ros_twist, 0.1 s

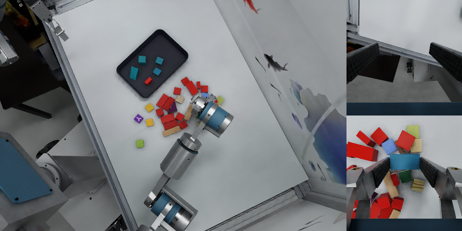R 619 -214 52, 25 0 -97, 2 -100 0, 57. L 412 390 159, -1 -1 -100, -5 -100 1, 92. Camera 379 -265 1096, 11 12 -99, 70 -71 0

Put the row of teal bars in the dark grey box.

right_twist: {linear: {x: -0.002, y: 0.000, z: 0.052}, angular: {x: 0.00, y: 0.00, z: 0.00}}
right_gripper: {position: 0.016}
left_twist: {linear: {x: 0.000, y: 0.000, z: 0.000}, angular: {x: 0.00, y: 0.00, z: 0.00}}
left_gripper: {position: 0.092}
